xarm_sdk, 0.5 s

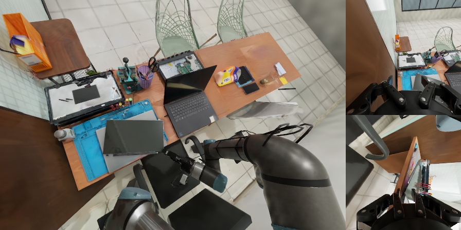R 206 74 38, 73 47 -50, 42 27 87, 40. L 380 429 462, 56 -3 -83, -9 -100 -3, 88. Camera 268 168 716, 16 -32 -93, -44 -87 22
right.set_servo_cartesian([205.5, 74.0, 37.6, 119.7, -0.1, 122.9])
right.set_gripper_position(387)
left.set_servo_cartesian([380.4, 429.4, 462.2, -178.0, -34.1, -6.4])
left.set_gripper_position(850)

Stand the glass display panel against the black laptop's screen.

right.set_servo_cartesian([212.3, 78.5, 33.7, 119.7, -0.1, 122.9])
right.set_gripper_position(391)
